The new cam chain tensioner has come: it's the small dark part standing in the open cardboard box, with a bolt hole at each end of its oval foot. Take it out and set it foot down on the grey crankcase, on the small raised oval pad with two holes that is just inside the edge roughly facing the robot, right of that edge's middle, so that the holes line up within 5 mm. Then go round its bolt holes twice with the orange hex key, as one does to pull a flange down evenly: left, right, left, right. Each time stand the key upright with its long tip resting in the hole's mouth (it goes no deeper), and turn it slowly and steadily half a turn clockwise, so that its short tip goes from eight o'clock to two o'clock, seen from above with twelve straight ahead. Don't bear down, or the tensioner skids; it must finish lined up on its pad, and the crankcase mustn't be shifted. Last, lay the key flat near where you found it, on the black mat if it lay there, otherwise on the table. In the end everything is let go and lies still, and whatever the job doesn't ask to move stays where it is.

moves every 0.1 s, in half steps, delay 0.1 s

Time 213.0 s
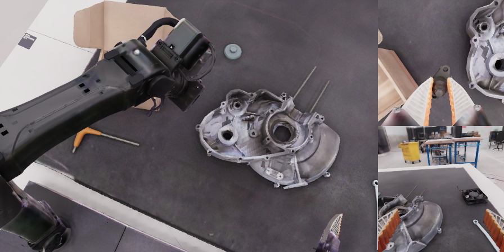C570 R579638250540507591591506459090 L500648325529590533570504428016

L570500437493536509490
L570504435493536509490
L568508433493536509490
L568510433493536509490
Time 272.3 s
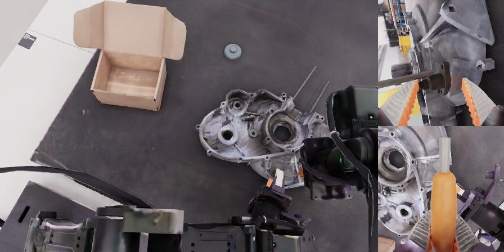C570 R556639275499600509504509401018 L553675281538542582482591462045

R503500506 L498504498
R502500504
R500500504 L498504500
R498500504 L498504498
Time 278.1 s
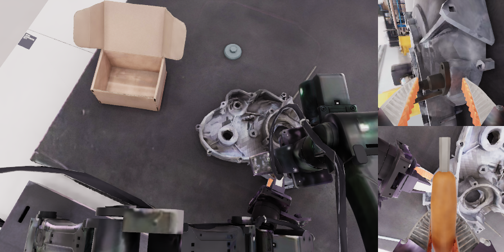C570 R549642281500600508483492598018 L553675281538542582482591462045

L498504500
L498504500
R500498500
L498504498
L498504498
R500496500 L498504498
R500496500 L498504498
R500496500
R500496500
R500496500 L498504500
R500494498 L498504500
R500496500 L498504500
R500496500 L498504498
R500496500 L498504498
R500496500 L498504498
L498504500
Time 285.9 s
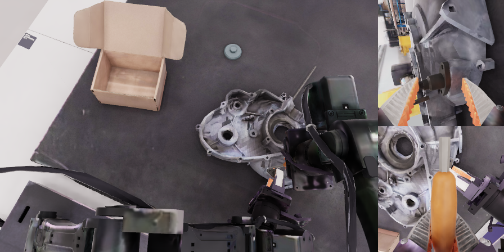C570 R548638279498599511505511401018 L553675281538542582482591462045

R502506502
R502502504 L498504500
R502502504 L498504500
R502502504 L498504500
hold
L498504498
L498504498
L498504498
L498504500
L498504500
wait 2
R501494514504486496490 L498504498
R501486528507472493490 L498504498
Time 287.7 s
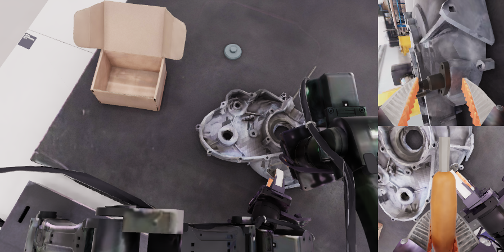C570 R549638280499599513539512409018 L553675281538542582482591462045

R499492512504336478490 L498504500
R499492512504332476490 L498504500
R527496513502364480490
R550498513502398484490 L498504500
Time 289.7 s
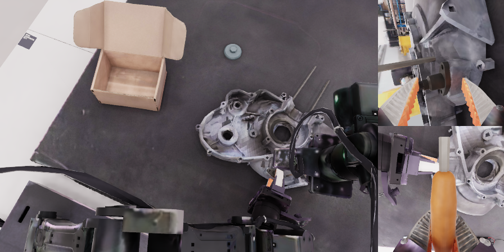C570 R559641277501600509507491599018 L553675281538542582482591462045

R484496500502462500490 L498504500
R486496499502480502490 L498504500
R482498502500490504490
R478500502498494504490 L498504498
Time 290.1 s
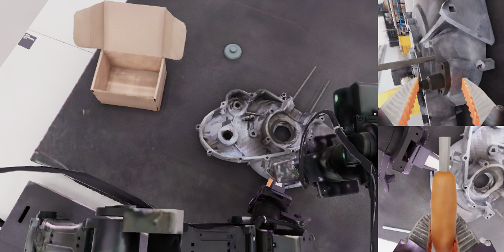C570 R559641277501600509485491599018 L553675281538542582482591462045

R478500502498496504490 L498504498
R482500502
R486500501
R488500501 L498504500
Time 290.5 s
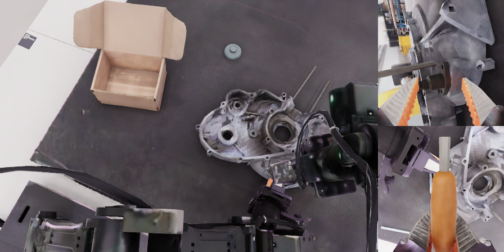C570 R557641277501600509484491598018 L553675281538542582482591462045

R488500501 L498504500
R488500501 L498504500
R490500501 L498504498
R492500501
R496500500 L498504498
R496498500 L498504500
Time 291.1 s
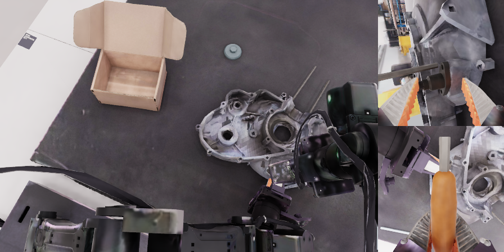C570 R557641277501600509483492598018 L553675281538542582482591462045

R496496500 L498504500
R496496500
R496498498 L498504500
R496500496 L498504500
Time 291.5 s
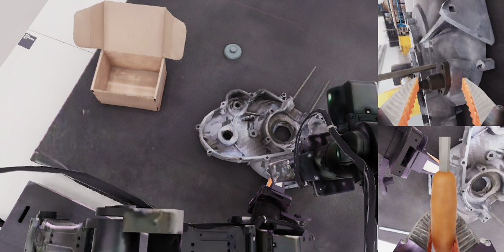C570 R557641278501600509483491598018 L553675281538542582482591462045

R498500496
R498500496 L498504498
R500500496 L498504498
L498504498
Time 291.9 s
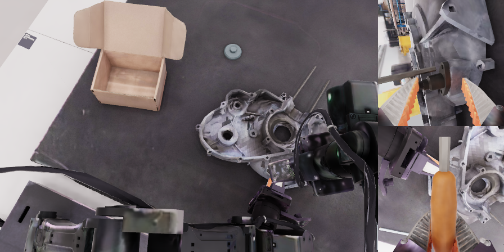C570 R556641278500600509483491598018 L553675281538542582482591462045

L498504500
L498504500
L498504498
L498504498
R502504500 L498504498
R502508502498500500490
R502512502 L498504500
R502514502496500500490 L498504500
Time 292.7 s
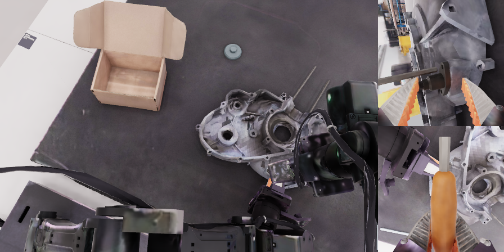C570 R556641277500600508483492598018 L553675281538542582482591462045

R502510502 L498504500
R502508502 L498504498
R502506502 L498504500
R502506502 L498504500
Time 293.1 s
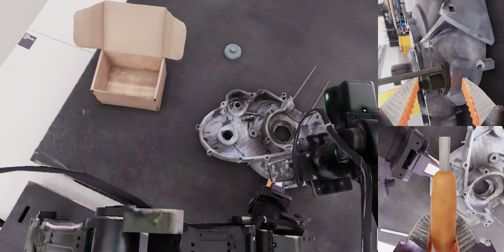C570 R556642278500600507483493598018 L553675281538542582482591462045

R502504502 L498504500
R502502502 L498504498
L498504498
hold
L498504500
L498504500
L498504500
L498504498
L498504498
L498504498
R500502500500516500490
R500500500500534502490 L498504500
R500498500502548502490 L498504500
R502496500502556504490 L498504500
R502496500502560504490 L498504498
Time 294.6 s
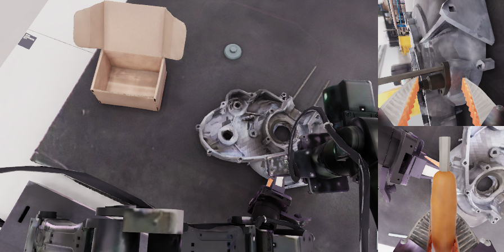C570 R556643278500600506496494600018 L553675281538542582482591462045

R502496500502564504490 L498504498
R500496500502564504490 L498504498
R500496500502564504490 L498504500
R500496500502564504490 L498504500
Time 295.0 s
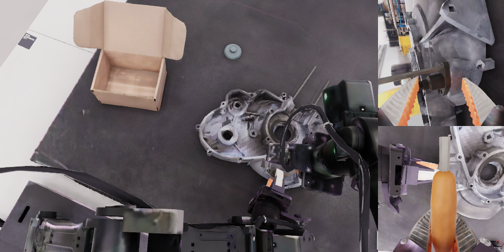C570 R556643278500600506524494597018 L553675281538542582482591462045

R502496500502564504490 L498504498
R502496500502566504490
R502496500502566504490
R500496500502566504490 L498504500
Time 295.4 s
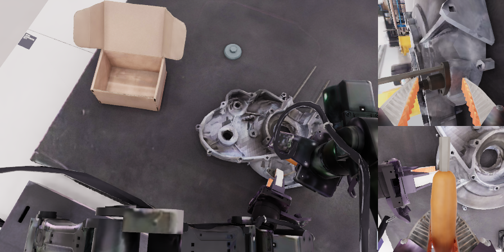C570 R556643278500600506552495586018 L553675281538542582482591462045

R500496498502564504490 L498504500
R500496498502564504490 L498504500
R502496500502564502490 L498504500
R502496498502566502490
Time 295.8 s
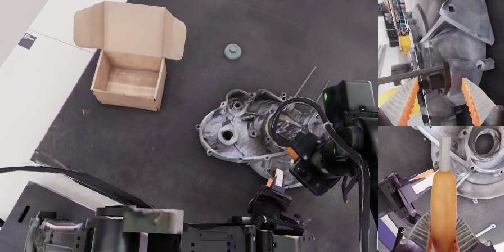C570 R556643278500600506572496569018 L553675281538542582482591462045

R502496498502566502490 L498504498
R504496498502566502490 L498504498
R504496498502564502490 L498504498
R504496498502564502490 L498504500
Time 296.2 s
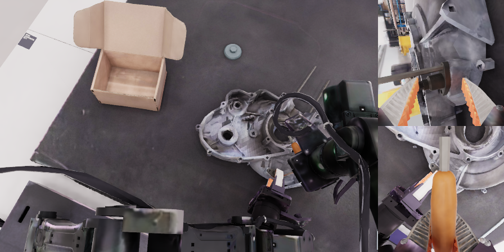C570 R557643278500600506591498542018 L553675281538542582482591462045

R504496498502564502490 L498504500
R502496498502564502490 L498504500
R502496498502566504490
R502496498502566504490 L498504498
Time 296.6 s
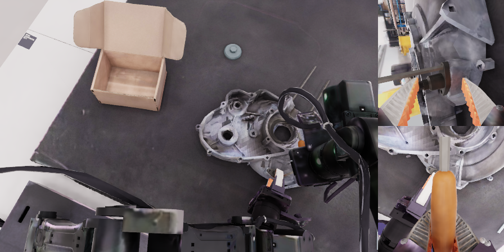C570 R557643277500600506599499514018 L553675281538542582482591462045

R502496498502566502490 L498504498
R502496498502564502490
R502496498502564502490
R504496498502564502490
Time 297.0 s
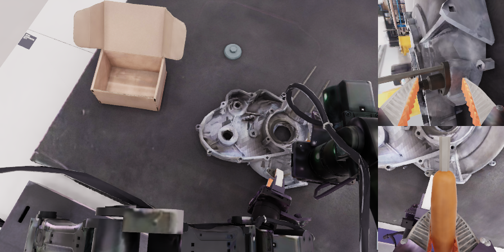C570 R557643277500600506599501484018 L553675281538542582482591462045

R504496498502564502490 L498504500
R504496498502564502490 L498504500
R502496498502566504490
R502496498500566504490 L498504500
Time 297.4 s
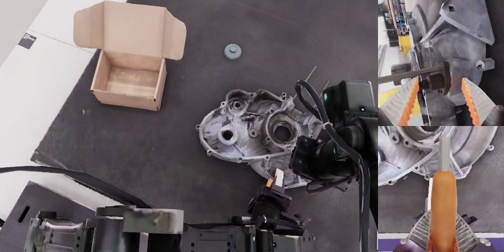C570 R557643277500600506590503456018 L553675281538542582482591462045

R502496498500566504490 L498504500
R502496498502564502490 L498504498
R500496498502564502490 L498504498
R502496498502564504490 L498504498
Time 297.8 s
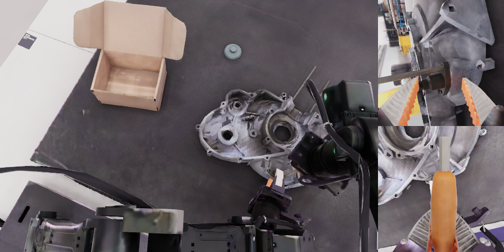C570 R556643277500600506573504432018 L553675281538542582482591462045

R504496498502564504490 L498504500
R502496498502564504490
R500496498502564504490 L498504500
R500496498502566504490 L498504500
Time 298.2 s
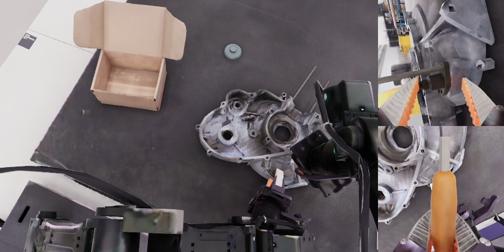C570 R556643277500600505553505415018 L553675281538542582482591462045

R500496498502566504490 L498504498
R500496498502566504490
R500496498502564504490 L498504498
R502496498502548502490 L498504500
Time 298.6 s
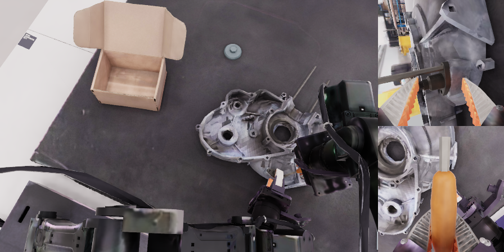C570 R556643277500600505522505403018 L553675281538542582482591462045

R502496498502530500490
R501482492506518499490
R503468486512510499490
R503470486512506499490
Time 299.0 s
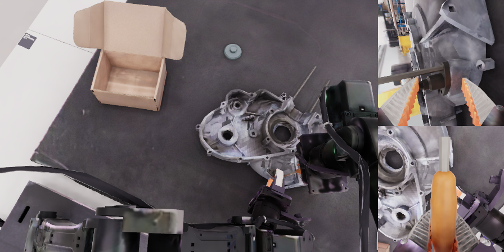C570 R556643277500600505508505400018 L553675281538542582482591462045

R503470488510504499490 L498504500
R503476488508504497490 L498504498
R505484489506504497490 L498504498
R505484489506504495490 L498504498
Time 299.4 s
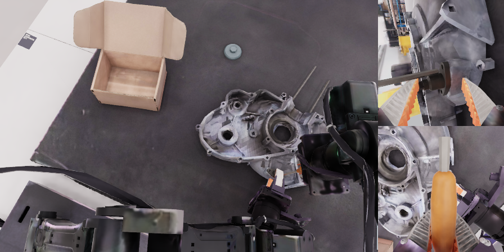C570 R556641277499600508506508401018 L553675281538542582482591462045

R505484489506502495490 L498504500
R505486489506502495490
R505492491
R504498496
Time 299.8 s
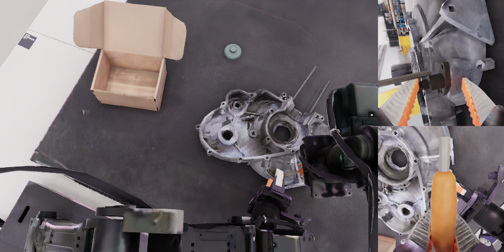C570 R556639276499599510505510401018 L553675281538542582482591462045

R504504500 L498504498
R504504502
R504504502
R504502504
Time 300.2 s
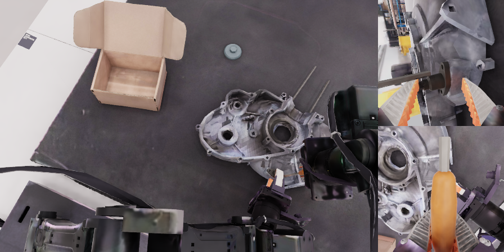C570 R556639275499599510505510401018 L553675281538542582482591462045

R504502504 L498504500
R502500504 L498504500
L498504500
hold
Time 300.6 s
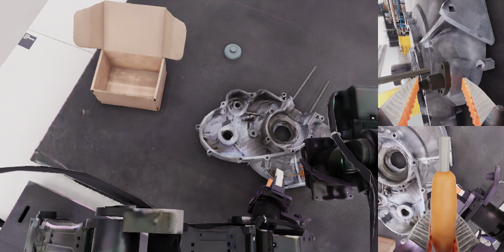C570 R556639275500599510505510401018 L553675281538542582482591462045

hold
L498504498
hold
L498504500
L498504500
R510490497504504502490 L502500500500500502533
R519480490508506501490 L506496497502500500533
R525472485510508501490 L510484501504498496518
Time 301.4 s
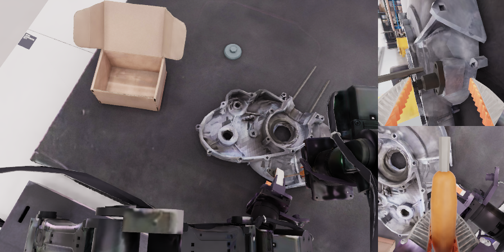C570 R556639275500599510505510401018 L552677280538545581477589461068

R526466481512510501490 L515472505507496487500
R522468482510508501490 L515468509507494485500
R513482485506504501490 L517460508506494483500
R505492487 L517452508506494483500
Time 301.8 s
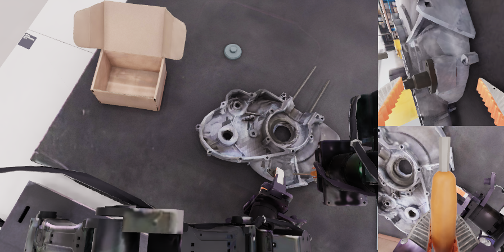C570 R560634274501599516500516401018 L551678280537547580474588460077

R501498490 L517452508506494483500
R501498492 L517446508506494483500
R501496492 L517440508506494483500
R501496492 L519434506508494483500
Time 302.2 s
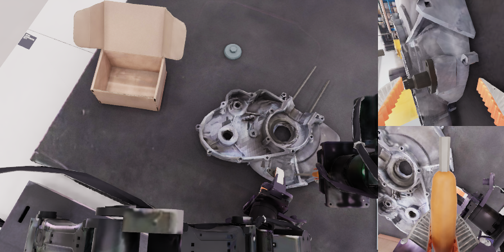C570 R560634273501599516500516401018 L551678280537547580474588460077

R499494494 L519430508508494481500
R500496496 L519430508508494481500
R498498496 L519430510508494479500
L519430510508494479500
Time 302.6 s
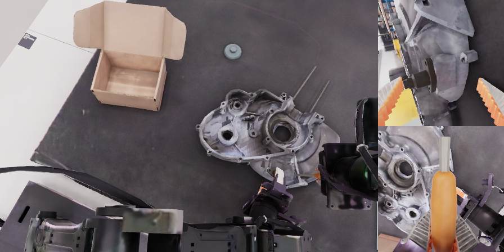C570 R561634272501599517499517401018 L551678280536548580472587460077

L521430510508494477500
L521432508508494477500
L521432508508494477500
L521434508508494479500
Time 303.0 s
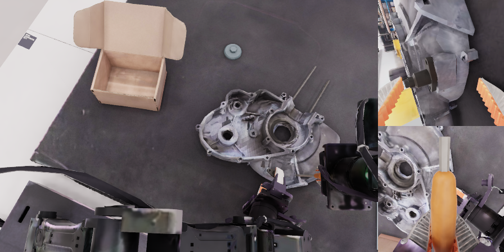C570 R561634272501599517499517401018 L551678280536548580472587460077

L519444508508494481500
L513460507507496485500
L505484506503496492500
hold
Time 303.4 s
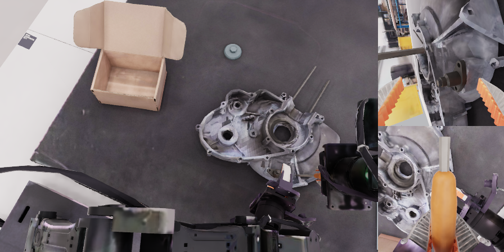C570 R561634272501599517499517401018 L554670281538543582481590462077

L500504500
L500506498
L500506500
L500506500
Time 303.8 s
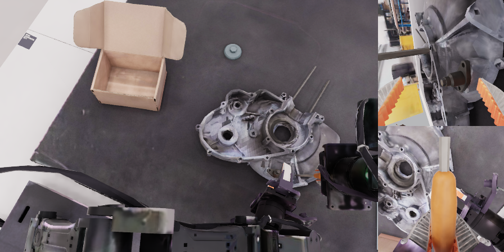C570 R561634272501599517499517401018 L553669281538542583482591462077

L500506500
L502506498
L500506498
L500506498
L498508500
L498508500
L498508500
L500508498
L500508498
L500508498
L493504489
L488502479
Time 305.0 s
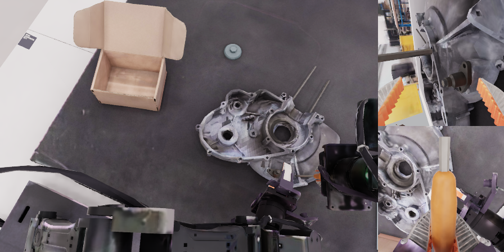C570 R561634272501599517499517401018 L554669281538542583483591462077

L476496460
L466490439
R513500493508494497490 L465460451493514507495
R526498483518488496490 L465428475483524508495
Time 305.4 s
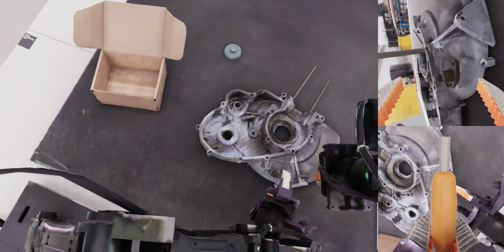C570 R561634272501599517499517401018 L553670277539543582483590461077

R537496486528482495490 L478402502475532509492
R539488506540480494490 L491398513471538511494
R533488527545476491490 L495424513472544521491
R530494539547476491490 L496450504473550531494
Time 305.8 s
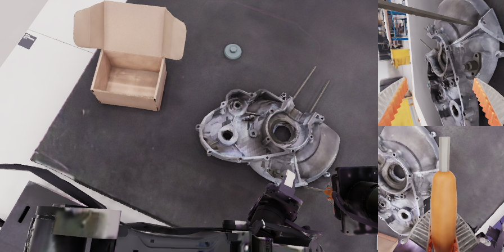C570 R566635264501597523505523403018 L551653275550551571479586453067

R527492548551476491490 L500458496473554535492
R527486554555476488490 L503446494473556531494
R524480558559476486490 L499438492471556527492
R520474560561476486490 L493436491471556527494
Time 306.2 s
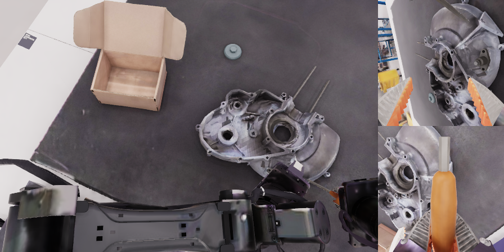C570 R570638264500592538514538409018 L552646278555565552459575449057

R516470561561476484490 L487444489469556527491
R512464561562476482490 L479452486469556527494
R504460556562476482490 L474466482467556527492
R499456552562476480490 L470480479465556528494
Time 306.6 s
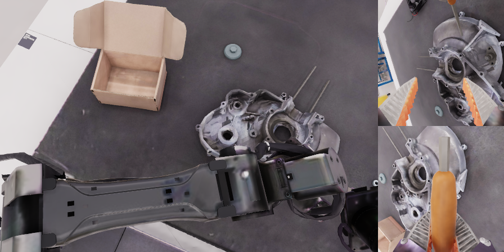C570 R571640265499583556524554419018 L553634281558575532444565450046

R491452547562476480490 L471500475462558526491
R482450544562476478490 L473522473461560528494
R471452535560476480490 L477540470458560524500
R465452530556476480490 L481542468460556518500
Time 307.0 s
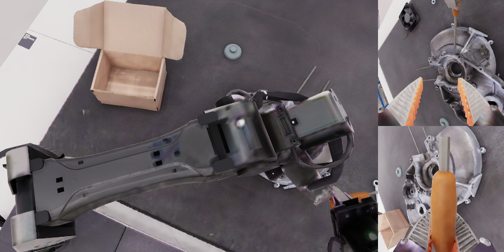C570 R568641265498573569533565432018 L552626283559580512432557454037

R469450531549480483490 L480538464467548513500
R469450531543482486490 L486534461473540509500
R475452529537486488490 L494528464476534504500
R474456525533486491490 L499528470480530502500
